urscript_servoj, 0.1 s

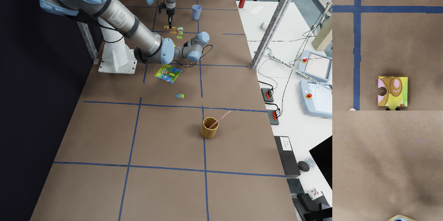R joints 34 -22 27 -38 150 114, 432 93 19, -53 40 -75, -60 -80 0, 0. L joints -36 -87 -104 -120 -114 116, 354 450 21, 0 0 -100, 1 100 0, 10. Camera 408 -1134 1004, -3 57 -82, 100 5 0
servoj([0.5881, -0.3768, 0.4717, -0.6635, 2.6256, 1.9951]) # right
rq_move(255) # right
servoj([-0.6200, -1.5143, -1.8108, -2.1024, -1.9823, 2.0209]) # left
rq_move(226) # left

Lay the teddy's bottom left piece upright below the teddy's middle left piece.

servoj([0.5879, -0.3816, 0.4716, -0.6679, 2.6235, 1.9937]) # right
rq_move(254) # right
servoj([-0.6181, -1.5168, -1.8024, -2.1081, -1.9811, 2.0202]) # left
rq_move(255) # left
